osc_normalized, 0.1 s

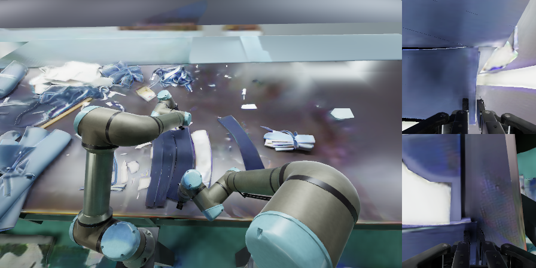R 208 119 29, 8 24 -97, -96 29 0, 12. L 721 156 32, 8 -24 -97, 95 32 0, 13. Camera -93 1 915, 65 2 -76, 1 -100 -2

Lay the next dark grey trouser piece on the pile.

[0.000, 0.000, 0.000, 0.000, 0.000, 0.000, 0.99, -0.002, -0.004, 0.001, -0.003, -0.003, 0.000, 1.00]
